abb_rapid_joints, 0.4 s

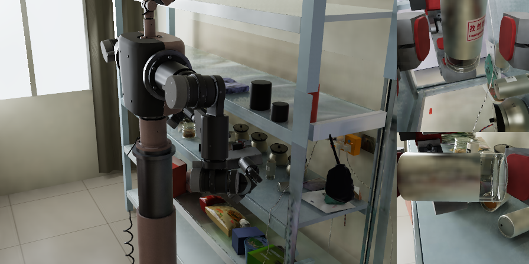R joints -95 79 -142 73 -45 31 -145, 363 68 141, 27 95 -11, 96 -27 8, 66. L joints -99 -71 125 -45 54 -74 53, 352 75 138, 6 -99 -12, 17 12 -98, 68. Torso joints 233. Base. Camera -513 -1553 869, 38 86 -34, 91 -41 0
T_ROB_R: MoveAbsJ [-95.0,79.1,-142.0,72.8,-45.5,30.9,-144.9], vmax, fine, tool0;
T_ROB_R: g_MoveTo 66.0;
T_ROB_L: MoveAbsJ [-99.0,-71.0,125.1,-45.4,54.3,-73.8,52.5], vmax, fine, tool0;
T_ROB_L: g_MoveTo 68.0;
Set_torso [233.3];
Set_base [0.0,0.0,0.0];

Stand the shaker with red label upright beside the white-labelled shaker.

T_ROB_R: g_MoveTo 13.6;
T_ROB_L: MoveAbsJ [-99.6,-72.6,125.8,-45.2,54.6,-72.4,52.3], vmax, fine, tool0;
T_ROB_L: g_MoveTo 68.2;
Set_base [0.0,0.1,0.0];
